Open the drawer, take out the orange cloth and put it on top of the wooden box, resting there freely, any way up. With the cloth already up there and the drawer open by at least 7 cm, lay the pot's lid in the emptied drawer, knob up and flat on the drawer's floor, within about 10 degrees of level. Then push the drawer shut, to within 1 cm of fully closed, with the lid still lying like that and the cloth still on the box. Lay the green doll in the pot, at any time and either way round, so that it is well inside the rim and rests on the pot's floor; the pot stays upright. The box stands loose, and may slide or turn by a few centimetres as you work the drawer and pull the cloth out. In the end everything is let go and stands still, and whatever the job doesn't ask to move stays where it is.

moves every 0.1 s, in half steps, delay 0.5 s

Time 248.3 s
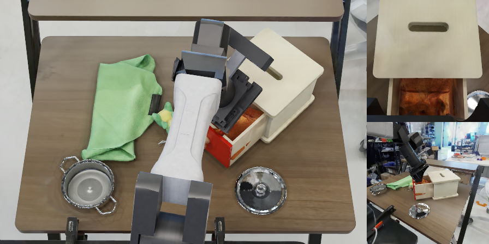C560 R513749393535589529569497427045

R533354526541506474493
R534346529545506470493
R531354527542506475493
R527358524540504478493
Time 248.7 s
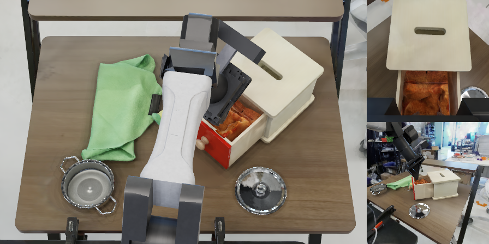C560 R511741391539586532570496428030

R528364527538506481495
R528378520534506484495
R525388516530506486495
R523392512528506489500
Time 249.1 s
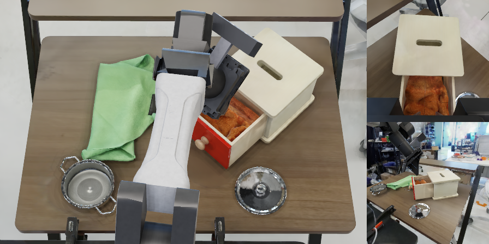C560 R512735392545581538570495429015

R520390513528506489500
R520390513528506489500
R520390513528506489500
R519396512527504491500
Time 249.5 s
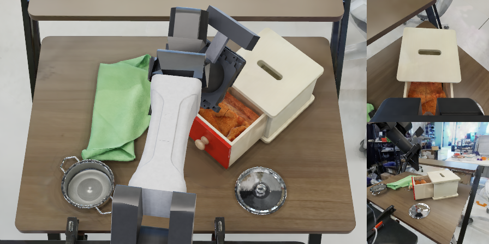C560 R513731394548577542570495429000

R513414509522504495500
R511444505514502497500
R508478503
R504504500
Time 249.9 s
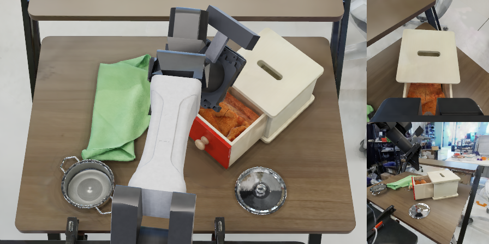C560 R514730394550575543569495428000

R501512498
R499514497
R499514497
R499514497
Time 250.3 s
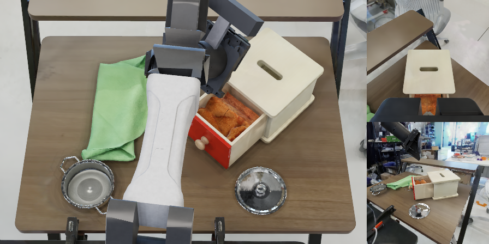C560 R515717396553568551568501427000

R499514497
R498514499
R498512499
R500512500
R500512500
R498512499
R499508497
R498502499
hold
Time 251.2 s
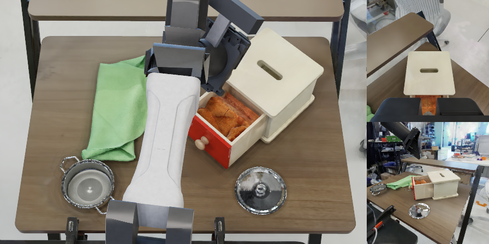C560 R515716397553568551568502427000

hold
R500514500498500503540
R501526498494500506540
R499556497486500515540
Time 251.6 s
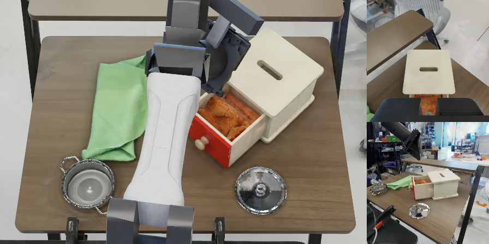C560 R515717397553569550569501427000

R500582496480500520540
R498568496484502518527
R495572492482502521516
R492570495480502523500
R490550501488500519500
R492558495486502517500
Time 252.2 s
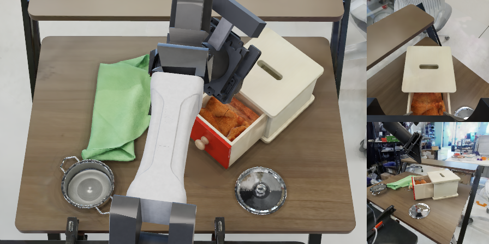C560 R515722397550572548569500428053

R491562487484502518500
R492548495490502515500
R493544496494502510500
R493540496496502507500
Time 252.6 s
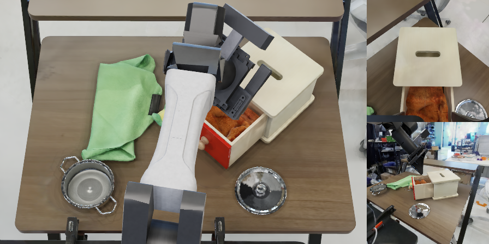C560 R516734396543581540569499427074

R494528501
R495534504
R497538505
R497536505
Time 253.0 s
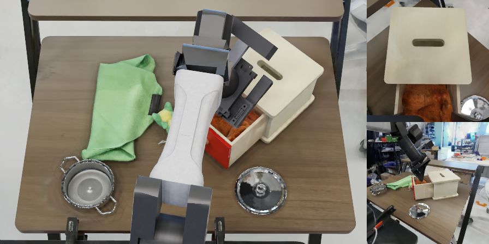C560 R515743395537587534569499428074

R497530508
R496522514507502500500
R498520515507502500500
R495524511506502499500
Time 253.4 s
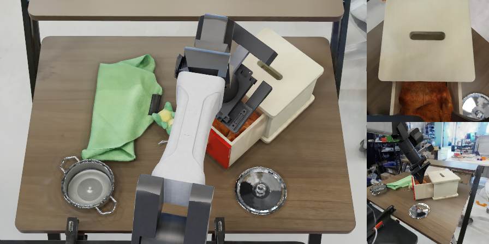C560 R515746394535588532569499428074

R495522508
R494520506
R496518502
R497518498
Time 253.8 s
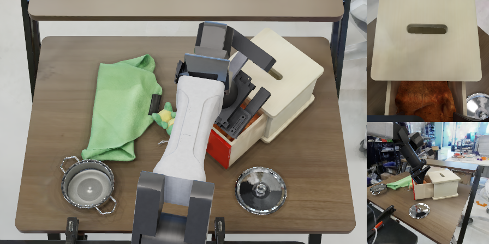C560 R514750393535588531569499428074

R497518498
R496518495
R496514495
R494514494
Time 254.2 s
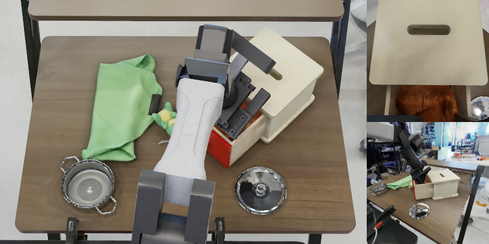C560 R515752395535588533569500428074

R494514494
R494514494
R494512494
R494512494
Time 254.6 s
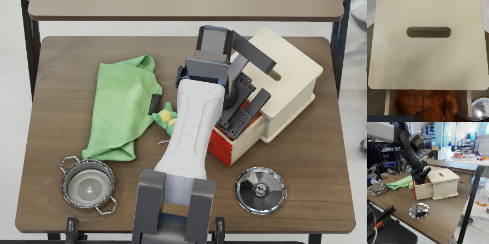C560 R515752395535587534569500427074

R494512494
R494512494
R494512494
R494512494
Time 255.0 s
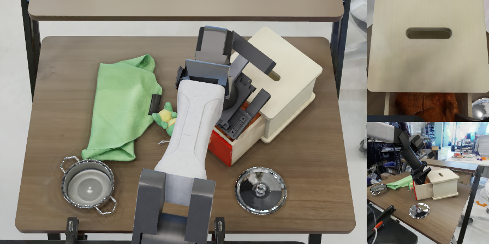C560 R515752395535587534569501427074

R496510495
R496510495
R496510495
R496510495
R496510495
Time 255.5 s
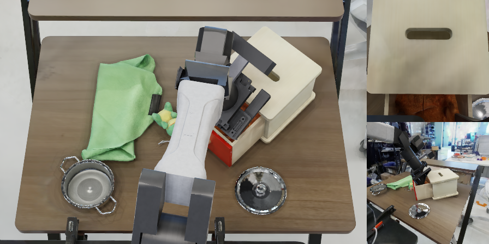C560 R515753395535587534569501427074

R496510495
R496510495
R496510495
R496510495
R496510495
R496510495
R496512495497502501460
R496516495497502501460
R495514492497502501460
R493522493495500504460
R491522492495498504462
R491522492495498504462
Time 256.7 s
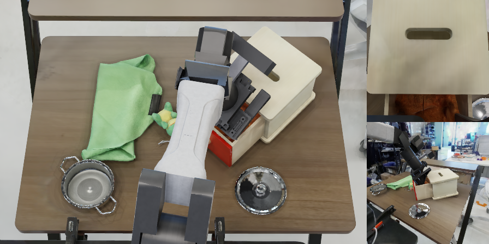C560 R515753395535587534568501427068

R491522492495498504462
R491522492495498504490
R491522492495498504490
R491522492495498504490
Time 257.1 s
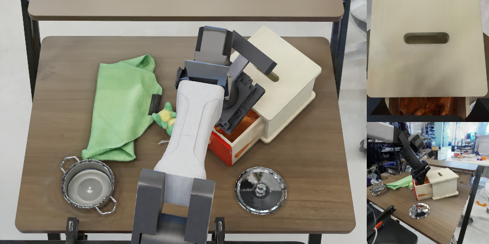C560 R516752396537586535567501426040

R491522492494498506490
R491522492494498506490
R491522492494498506490
R491522492492498505490
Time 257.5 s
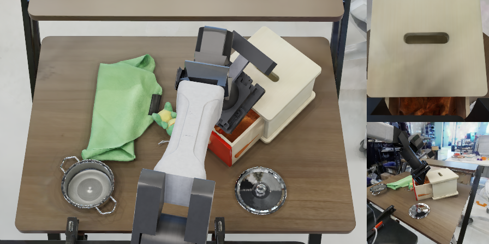C560 R516752396537586535567501426040

R491514492494498506490
R491506492494498506490
R491488492494498506490
R491470492495498504490
R492452495
R493440496
R492428495501498498490
R490418494505498496490
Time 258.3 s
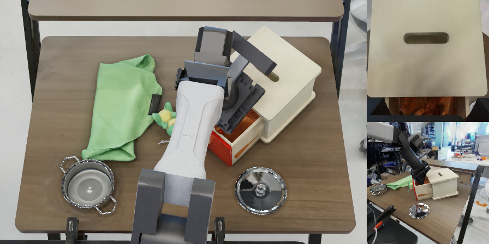C560 R516752395537586535567501426040

R490408494508498491490
R492386495514498485490
R497356501526498478490
R503338507533500471490
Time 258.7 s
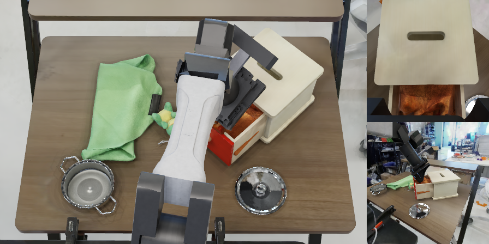C560 R515747395536587533567500426040

R511338516539500468490
R514360530539500473490
R519352541545500470490
R520360546545500474490
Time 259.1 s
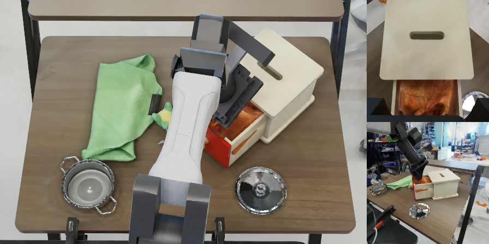C560 R514743393537587532568498427040

R524360544544502476490
R525368542542504479490
R524390537537504483490
R519412529527502487490
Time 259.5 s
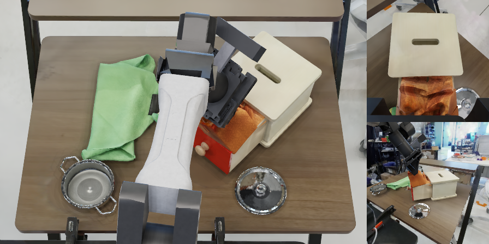C560 R512736389543583534569494428040

R513428517521500490490
R510436514517500492490
R510436511517500492490
R510434511516500494490
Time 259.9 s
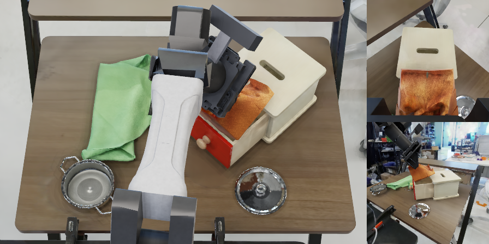C560 R513728393549576543569497427040

R508438510516500494490
R506452509512500496490
R505472508507500497490
R501492506
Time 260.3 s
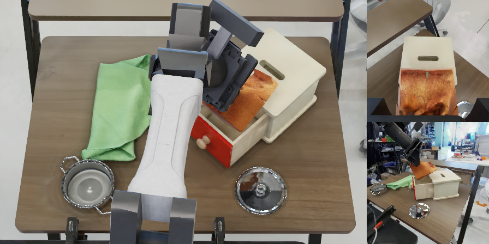C560 R515726395550574545568498427040

R501504503
R500510500
R499516497
R499518497
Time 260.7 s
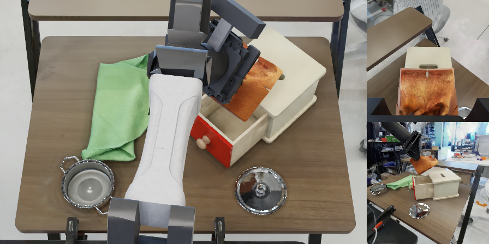C560 R516718396552569550568501427040

R499518497
R499516497
R498516499
R498516499
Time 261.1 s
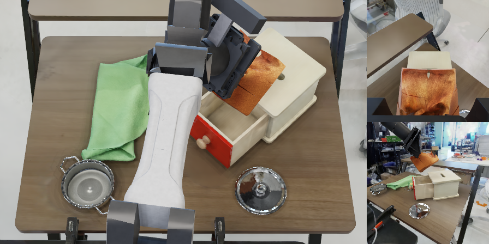C560 R516715397553567551568502427039

R498516499
R499510497
R498504499
hold
hold
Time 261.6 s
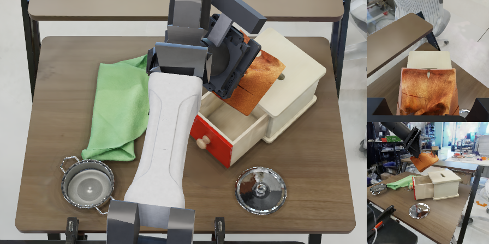C560 R516716397553568551568502427038

R515500514505500496490
R531500527511500490490
R550500548517500485490
R568500565522500481490
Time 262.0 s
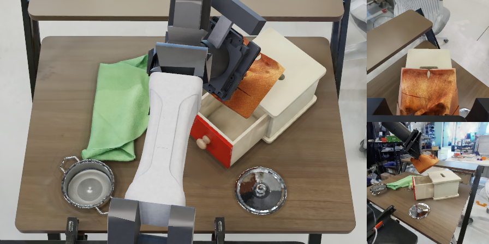C560 R516717396553569550568500427038

R581502570523502479490
R563494557519502481490
R559490559519500486490
R559486564517500487490
R551484561518498490490
R536502544513498491490
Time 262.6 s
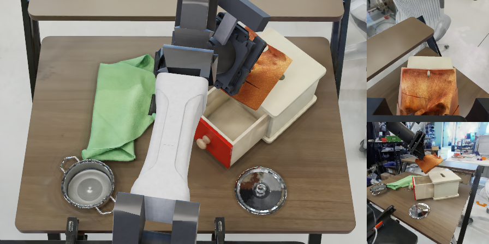C560 R521720402555564553569500428038

R527518524507498497490
R515516521507498497490
R509508520507496497490
R504496517508496498490
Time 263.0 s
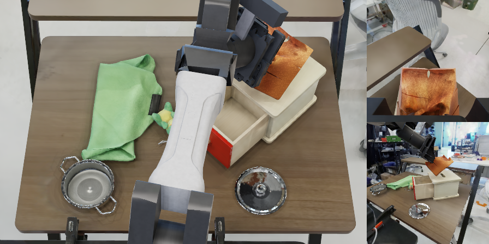C560 R531722410560557556568500427038

R503496514507496500490
R501500510504498500540
R502510501499498502540
R503508499499498502540
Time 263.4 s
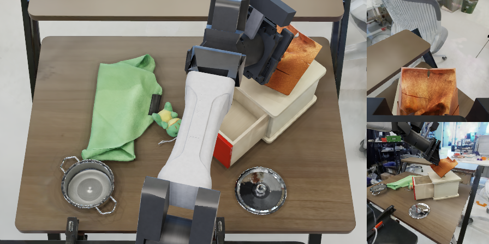C560 R535726413561556556568500427038

R502508501499498502529
R502510501497498501510
R502508501497498501507
R499506502
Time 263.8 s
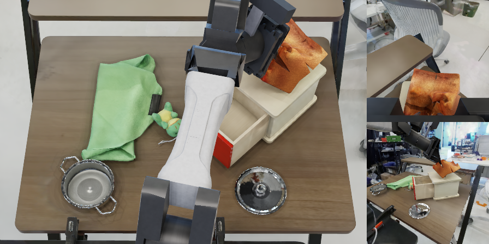C560 R535724415561553559568502427034

hold
R500494500
R498472499504500498500
R498454496507502497500
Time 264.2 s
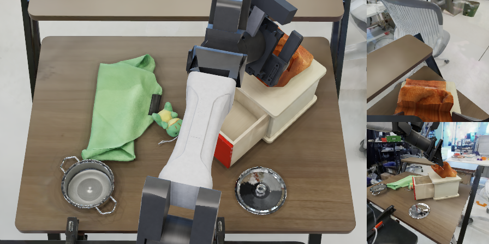C560 R536725415561553559569502427076

R494440494507502497500
R494426491508502495500
R492414490509502494500
R493410488509502494500
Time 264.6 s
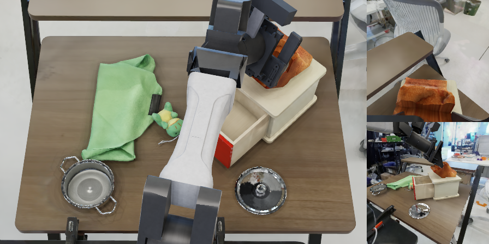C560 R535726415560554559569501428075

R494390484512502493500
R492366483517502492500
R484360469519502493500
R477364457520504494500
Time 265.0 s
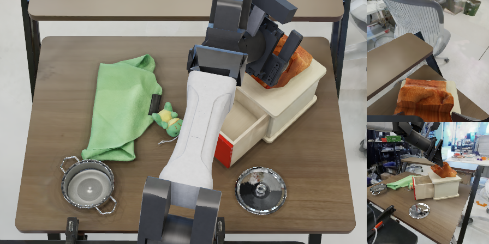C560 R535724415560554559569501428075

R464394437514504497492
R454430428509502501492
R457458442506502502500
R457474442505502503496
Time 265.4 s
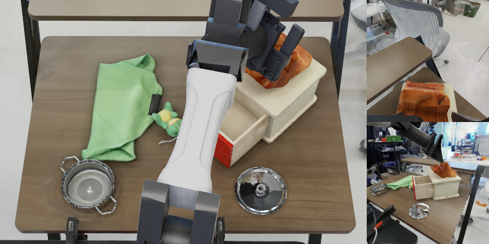C560 R535718414560553559570501428075

R459476438507504504494
R462474440507504504500
R475484446510502504495
R488498452510500504491
